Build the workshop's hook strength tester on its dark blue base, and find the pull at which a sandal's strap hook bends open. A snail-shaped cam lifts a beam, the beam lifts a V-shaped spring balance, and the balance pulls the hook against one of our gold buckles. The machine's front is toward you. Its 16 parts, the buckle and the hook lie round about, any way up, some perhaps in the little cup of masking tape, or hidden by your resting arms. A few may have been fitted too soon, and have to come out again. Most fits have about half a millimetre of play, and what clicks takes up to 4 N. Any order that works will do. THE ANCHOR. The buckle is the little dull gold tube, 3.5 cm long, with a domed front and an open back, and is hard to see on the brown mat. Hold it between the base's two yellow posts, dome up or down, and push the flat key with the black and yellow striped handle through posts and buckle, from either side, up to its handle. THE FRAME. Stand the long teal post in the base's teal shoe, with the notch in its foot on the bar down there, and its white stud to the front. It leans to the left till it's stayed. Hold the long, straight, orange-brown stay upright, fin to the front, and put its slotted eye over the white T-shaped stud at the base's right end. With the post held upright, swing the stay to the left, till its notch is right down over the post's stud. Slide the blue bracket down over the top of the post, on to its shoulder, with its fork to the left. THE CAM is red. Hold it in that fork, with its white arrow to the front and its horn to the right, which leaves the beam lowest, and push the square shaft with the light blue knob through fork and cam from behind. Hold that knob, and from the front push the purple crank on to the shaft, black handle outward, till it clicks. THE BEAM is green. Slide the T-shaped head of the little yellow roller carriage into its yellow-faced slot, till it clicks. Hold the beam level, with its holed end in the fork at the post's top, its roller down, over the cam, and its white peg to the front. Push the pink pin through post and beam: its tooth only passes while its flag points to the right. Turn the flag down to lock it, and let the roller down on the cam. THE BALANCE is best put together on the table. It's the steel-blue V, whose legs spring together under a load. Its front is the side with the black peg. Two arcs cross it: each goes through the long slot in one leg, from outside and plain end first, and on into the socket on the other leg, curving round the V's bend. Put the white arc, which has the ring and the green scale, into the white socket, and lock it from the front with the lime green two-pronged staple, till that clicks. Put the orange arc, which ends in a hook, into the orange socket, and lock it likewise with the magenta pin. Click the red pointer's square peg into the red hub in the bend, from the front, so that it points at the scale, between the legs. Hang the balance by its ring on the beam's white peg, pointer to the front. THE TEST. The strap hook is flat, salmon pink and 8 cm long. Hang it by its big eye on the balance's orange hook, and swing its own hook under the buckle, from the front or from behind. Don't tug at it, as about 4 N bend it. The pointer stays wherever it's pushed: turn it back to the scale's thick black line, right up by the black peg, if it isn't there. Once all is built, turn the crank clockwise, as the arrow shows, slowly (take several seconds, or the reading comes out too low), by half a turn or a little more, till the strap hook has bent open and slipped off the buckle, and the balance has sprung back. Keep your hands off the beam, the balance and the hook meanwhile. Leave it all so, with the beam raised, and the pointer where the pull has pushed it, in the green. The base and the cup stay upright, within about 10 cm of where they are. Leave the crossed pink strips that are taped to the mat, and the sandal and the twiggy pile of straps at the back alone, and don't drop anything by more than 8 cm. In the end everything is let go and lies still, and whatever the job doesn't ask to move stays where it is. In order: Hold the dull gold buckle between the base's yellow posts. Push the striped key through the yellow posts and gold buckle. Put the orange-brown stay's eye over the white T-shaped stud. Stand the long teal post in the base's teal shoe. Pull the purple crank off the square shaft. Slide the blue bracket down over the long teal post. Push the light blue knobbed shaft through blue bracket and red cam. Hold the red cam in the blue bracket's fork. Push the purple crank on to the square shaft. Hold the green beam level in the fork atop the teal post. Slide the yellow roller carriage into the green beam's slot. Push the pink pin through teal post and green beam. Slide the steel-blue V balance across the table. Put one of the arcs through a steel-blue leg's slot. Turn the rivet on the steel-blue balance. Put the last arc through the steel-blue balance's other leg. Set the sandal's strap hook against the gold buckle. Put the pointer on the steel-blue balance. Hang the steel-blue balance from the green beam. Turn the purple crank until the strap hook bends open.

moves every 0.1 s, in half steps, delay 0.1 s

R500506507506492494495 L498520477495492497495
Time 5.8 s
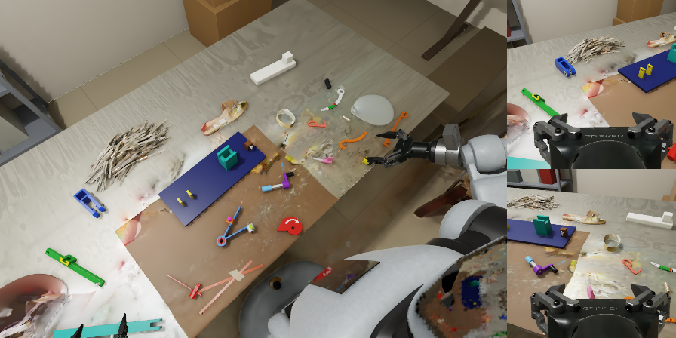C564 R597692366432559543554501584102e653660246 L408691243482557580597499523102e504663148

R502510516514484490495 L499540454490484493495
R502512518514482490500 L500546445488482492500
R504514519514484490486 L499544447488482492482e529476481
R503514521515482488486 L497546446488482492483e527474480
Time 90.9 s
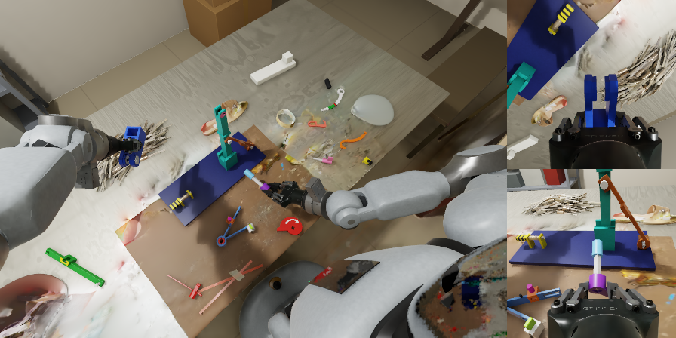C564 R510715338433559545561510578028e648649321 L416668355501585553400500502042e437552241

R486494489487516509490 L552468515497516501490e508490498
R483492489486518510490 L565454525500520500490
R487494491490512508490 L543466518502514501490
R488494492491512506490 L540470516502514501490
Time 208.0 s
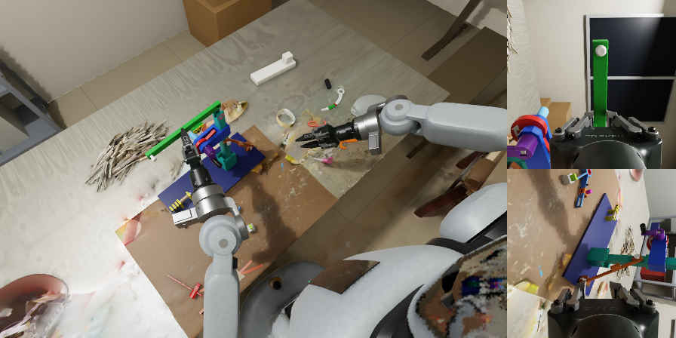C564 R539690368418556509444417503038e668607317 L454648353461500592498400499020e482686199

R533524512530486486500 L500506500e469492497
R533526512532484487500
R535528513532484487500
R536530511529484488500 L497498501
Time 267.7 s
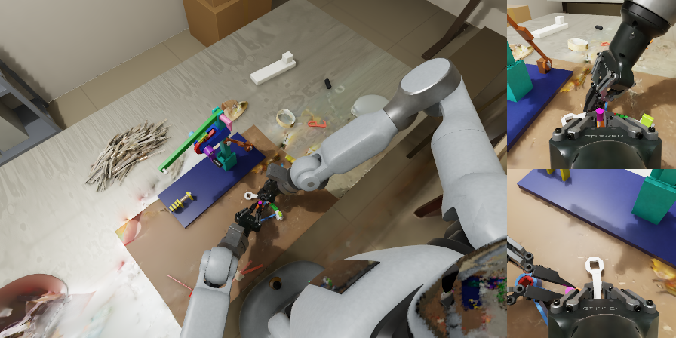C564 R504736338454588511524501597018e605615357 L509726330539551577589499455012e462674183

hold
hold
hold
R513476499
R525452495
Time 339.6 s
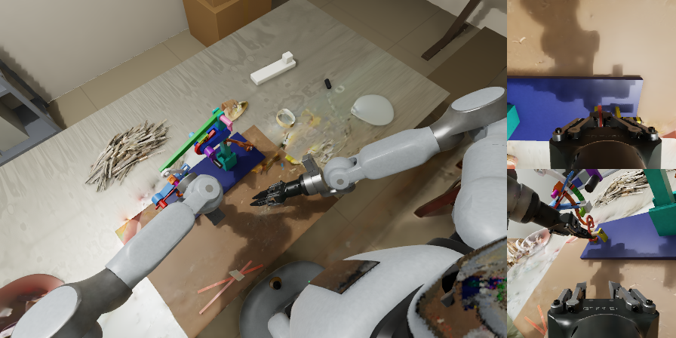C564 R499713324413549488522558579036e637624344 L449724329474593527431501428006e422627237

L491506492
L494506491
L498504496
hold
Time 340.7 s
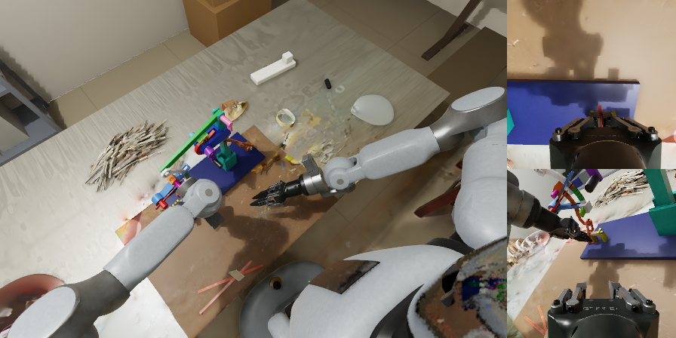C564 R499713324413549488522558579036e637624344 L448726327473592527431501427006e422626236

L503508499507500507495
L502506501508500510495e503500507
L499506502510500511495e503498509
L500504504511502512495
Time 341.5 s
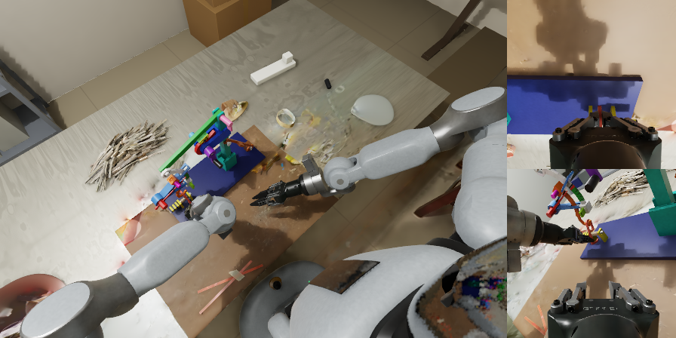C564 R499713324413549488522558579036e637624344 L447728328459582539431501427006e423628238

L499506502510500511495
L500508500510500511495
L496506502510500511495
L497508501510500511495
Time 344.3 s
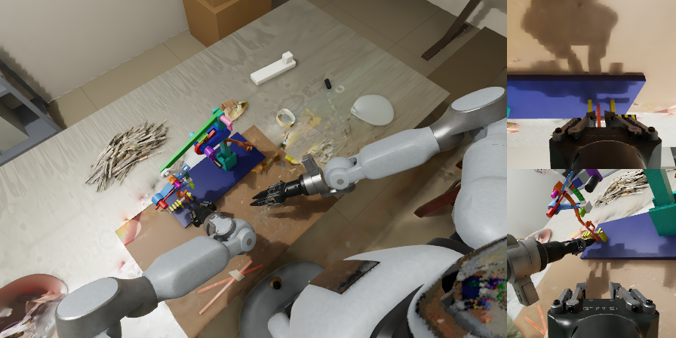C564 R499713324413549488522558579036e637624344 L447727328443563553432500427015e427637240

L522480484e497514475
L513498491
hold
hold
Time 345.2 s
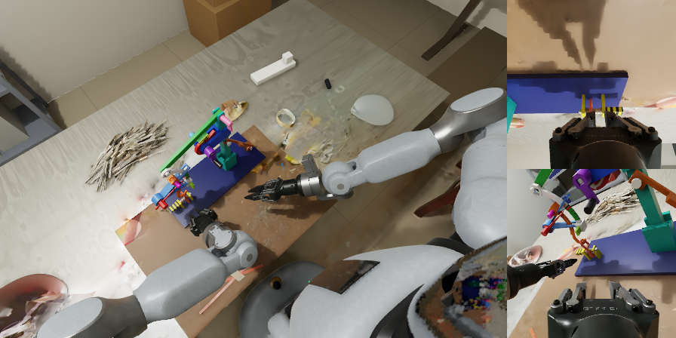C564 R495707330412547503532554578036e636625344 L448720320446563556428500430015e423634229

R469460511507522507500 L454488449498512499500
R470460509507522507500 L465486454498514499500
R470458514507522507500e478532500 L461482453501516498500
R470460509506520506500e477534499 L458484451500514500500e492454397
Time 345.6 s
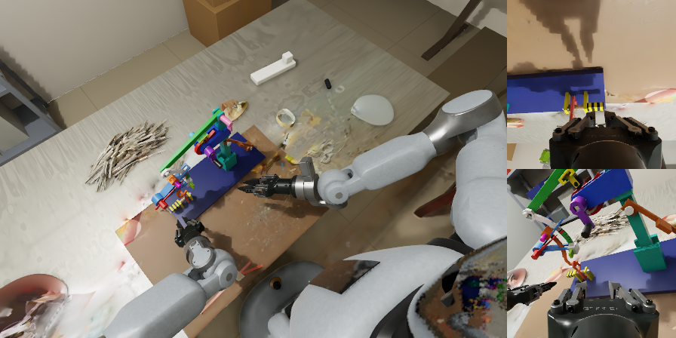C564 R489700335412543522543551574036e632628345 L439718311452564560422501438015e419627211

R471462512506522506500 L460484455500514500500
R471464512507520507500 L465486458501514498500
R474468507506516506500 L466488461500510500500
R481476507505512503500 L475490472500508500500
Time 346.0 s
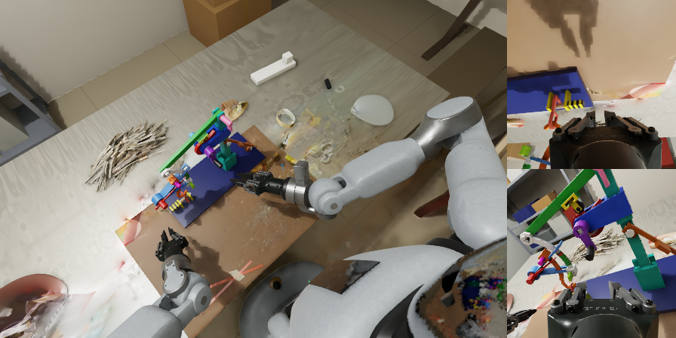C564 R484693339415538538553549570036e626634346 L431715302458564565416501445015e418618192

R482476505505512503500 L490494489
R486480507505512503500e480530494 L498498496
R484482502502508504500e485532490 L503498502
R491488503501508503500 L503498502
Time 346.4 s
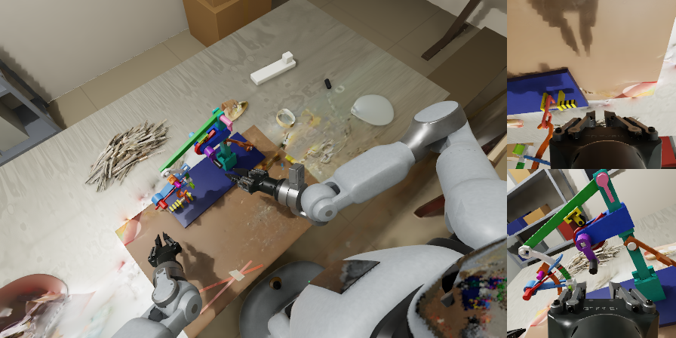C564 R481689341418535546558547567036e621638346 L428714299460564566415500447015e419614186

R491488503502506501500 L503498502
R491490503502506501500 L504498500
R492490505503506502500
R492492505e495522490
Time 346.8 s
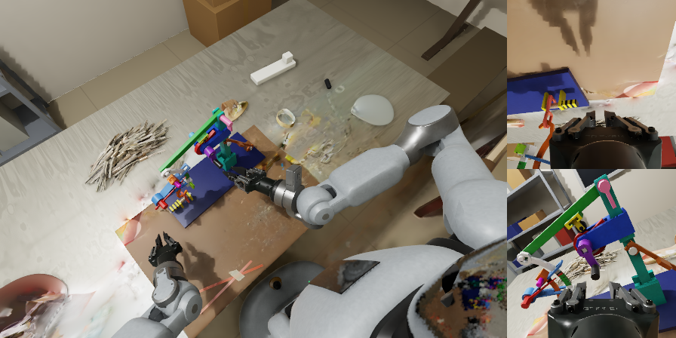C564 R480686342420533551560547564036e618641346 L428714299460564566415501448015e419614186

R495494504502504501500e499524487
R497494505
R497498501
hold
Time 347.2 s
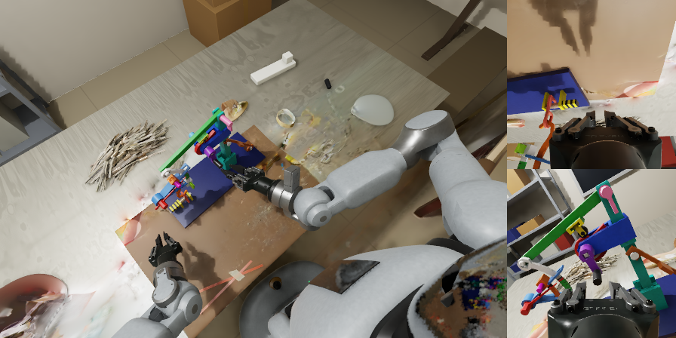C564 R479685343421532553561547564036e617644344 L429714299460564566415501448015e419614186

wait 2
R488506507500502500500
R480508513
R479508515
R482506512
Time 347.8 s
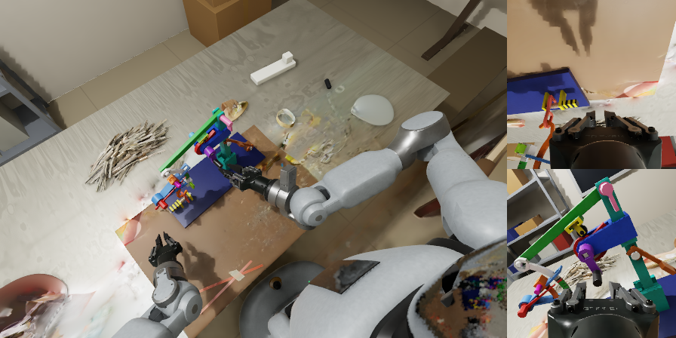C564 R476686345422532554562547563036e615646344 L429714299460564566415501448015e419614186

R484504511e494516491
R487502509e497518491
R491504506
R492502505
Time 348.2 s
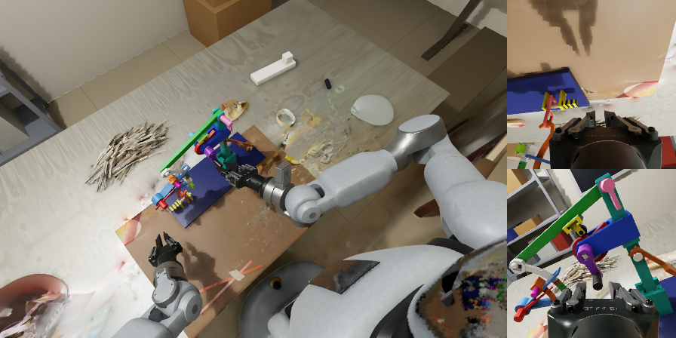C564 R474687347422532554562547563036e614648343 L429714299460564566415501448015e419614186

R492502505
R491502506
R491502506
R493500503500500500465
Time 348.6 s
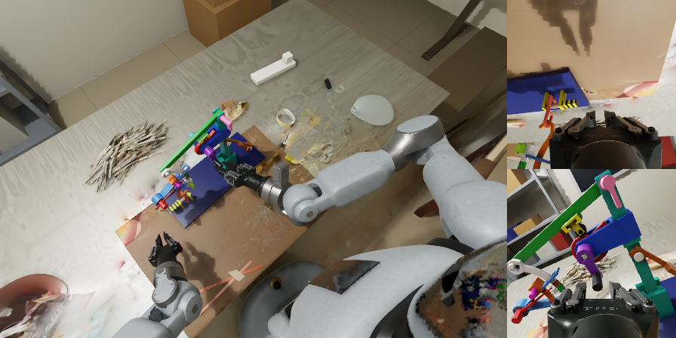C564 R472688348422532554562547563036e613648343 L429714299460564566415501448015e419614186

R497498501500500500465
R497496501502500501475
R499496502502500501485
R500498500500500500485
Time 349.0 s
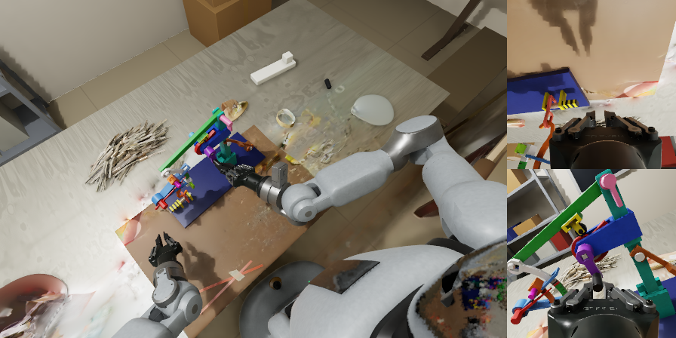C564 R472688348422532554562546563016e613648343 L429714299460564566415501448015e419614186

R500498500500500500485
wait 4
R497498498
R494498494
R491498492
R491498492
R491498492
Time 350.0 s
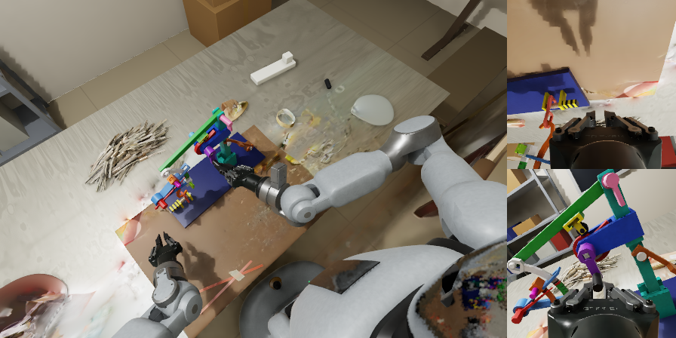C564 R471688347422532554563546563016e611649343 L429714299460564566415501448015e419614186

R491498492
R489496491
R489496491
R489496491e493512493
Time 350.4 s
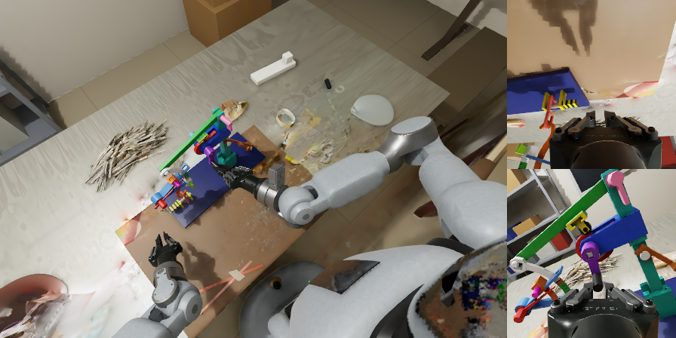C564 R470688346422532554563546562016e610649343 L429714299460564566415501448015e419614186

R491494492e494512494
R491494492
R490494489
R489492488
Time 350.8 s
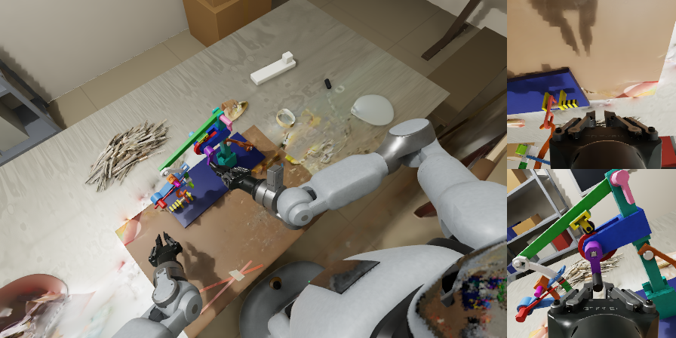C564 R469687345423532555563546562016e609651343 L429714299460564566415501448015e419614186

R490492489
R490490489
R489490488
R488488485
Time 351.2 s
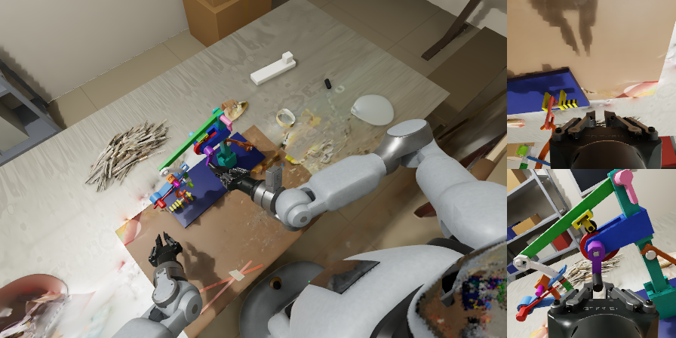C564 R468687345423532555564546562016e608651343 L429714299460564566415501448015e419614186

R488486485
R489486488
R489486488
R489484488
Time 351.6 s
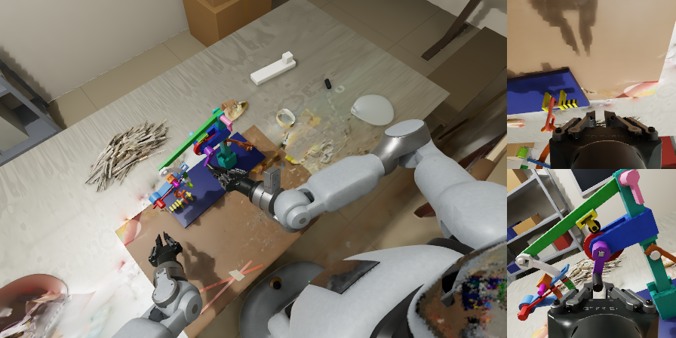C564 R467686343423533555563546562016e606652343 L429714299460564566415501448015e419614186

R490484489
R491484492
R491484492
R489482491
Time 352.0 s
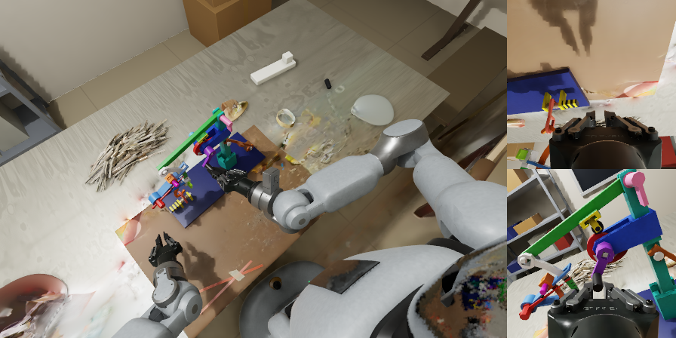C564 R466685342423533554563546562016e605652343 L429714299460564566415501448015e419614186

R491482492
R491480492
R491480492
R491478492
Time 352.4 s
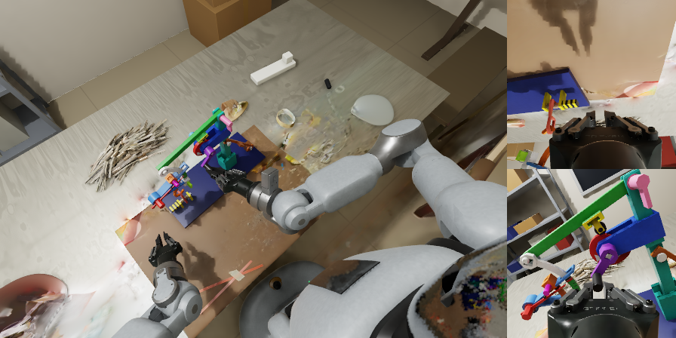C564 R465683341423533554563545562016e604652343 L429714299460564566415501448015e419614186

R492478495
R493478496e499508494
R493478496e499508494
R493476496
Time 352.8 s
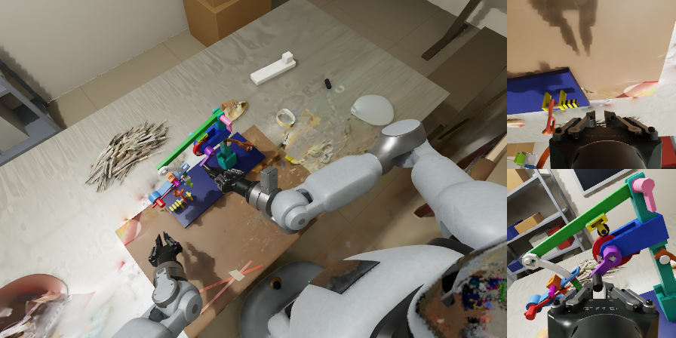C564 R465682341423533554563545563016e604652343 L429714299460564566415501448015e419614186

R495480497
R495478497
R494476498
R496476500
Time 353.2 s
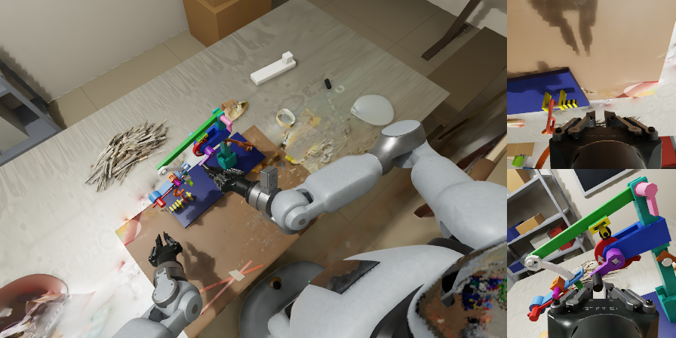C564 R465680340423533554563546563016e603652343 L429714299460564566415501448015e419614186

R497478501
R497478501
R497476501
R499478502
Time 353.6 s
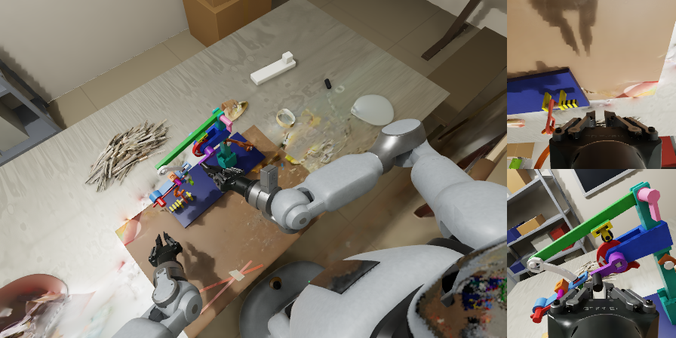C564 R464678340422533554563546563016e603652343 L429714299460564566415501448015e419614186

R499478502
R498478503
R500480504
R500480504
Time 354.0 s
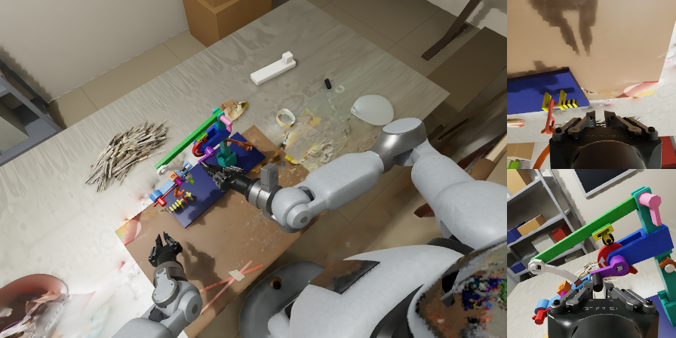C564 R464676340422533554563546563016e603651344 L429714299460564566415501448015e419614186

R501478506
R501478506
R501480506
R503480507
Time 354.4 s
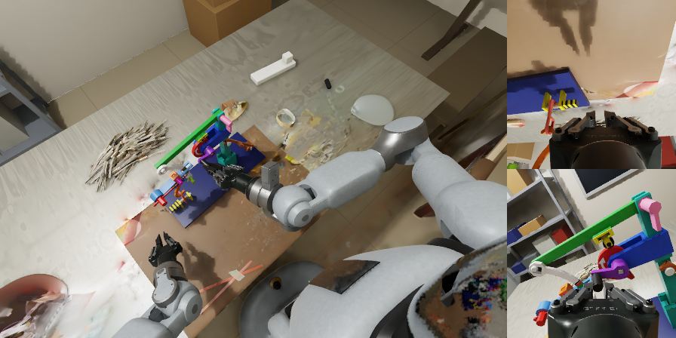C564 R465674341422533553563546563016e604650344 L429714299460564566415501448015e419614186

R505480508
R505480508e507504497
R505484508e508504495
R503484509
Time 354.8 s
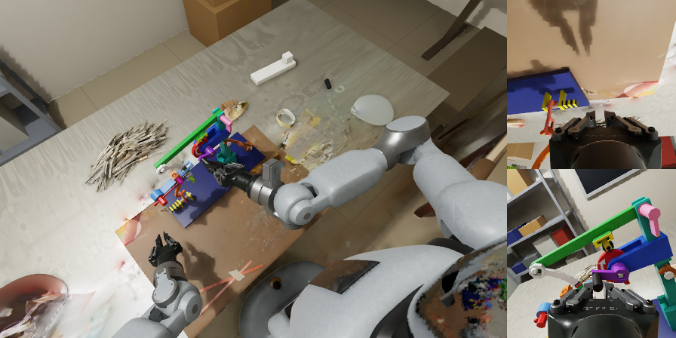C564 R465672341422533553562546563016e605650344 L429714299460564566415501448015e419614186

R503484509
R506486509
R506486509
R506488509
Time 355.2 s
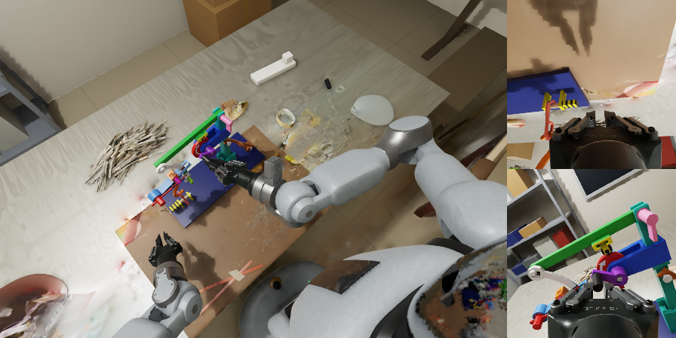C564 R466670342422532554562546563016e606649344 L429714299460564566415501448015e419614186

R506490509
R505490510
R505490510
R507490512
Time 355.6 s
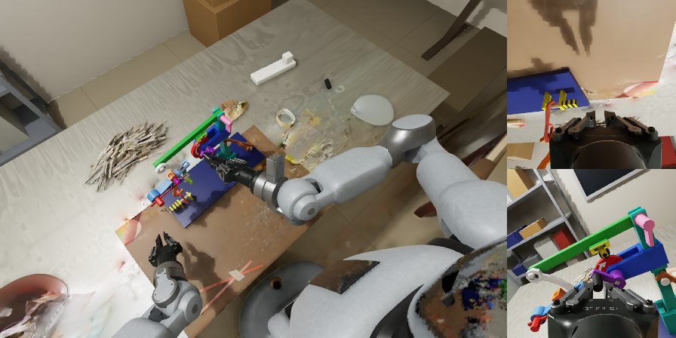C564 R467669343422532553562546563016e608648344 L429714299460564566415501448015e419614186

R508490510
R507492512
R507492512
R508494510
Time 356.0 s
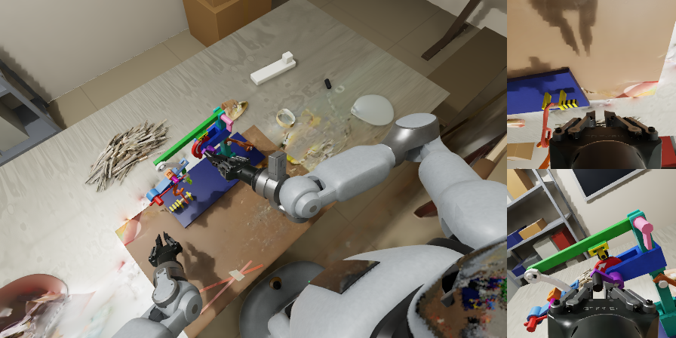C564 R469668344422532554562546563016e609647345 L429714299460564566415501448015e419614186

R508494510
R508496510
R507496512
R509496513
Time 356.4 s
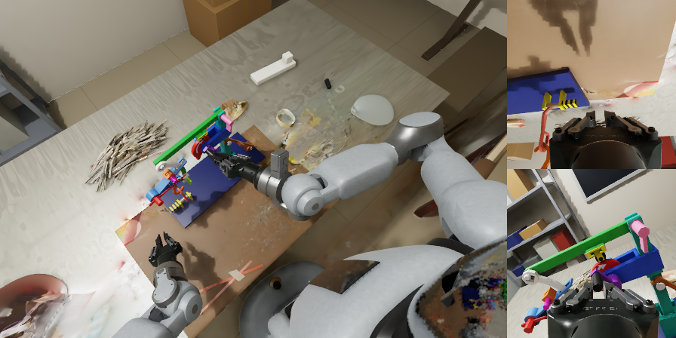C564 R470667345422532553562546563016e611646345 L429714299460564566415501448015e419614186

R509498513
R509498513
R509500513
R510500514e513504494
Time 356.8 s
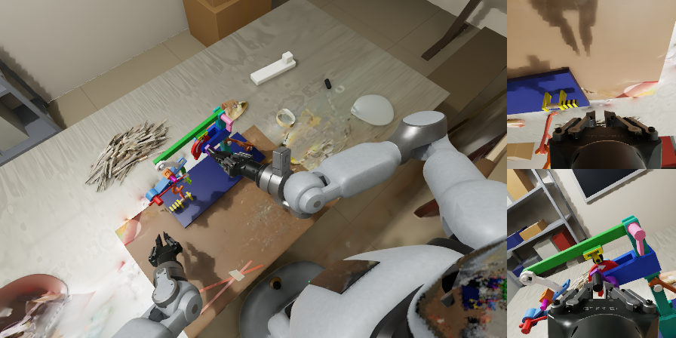C564 R471667347421532553562547563016e613646345 L429714299460564566415501448015e419614186

R510502514e513504494
R511502512
R511504512
R510504514
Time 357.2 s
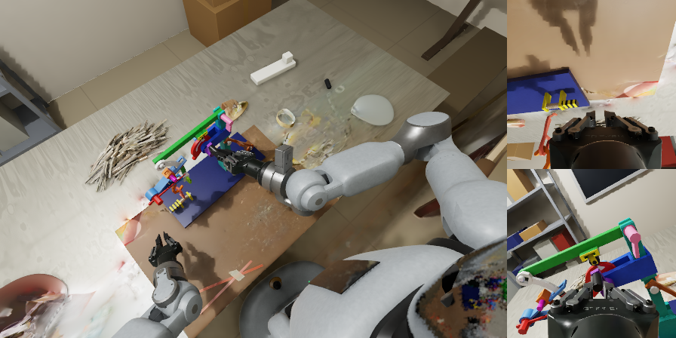C564 R472667348421531553562546564016e615646344 L429714299460564566415501448015e419614186

R509506513
R510506511
R511508512
R510508511
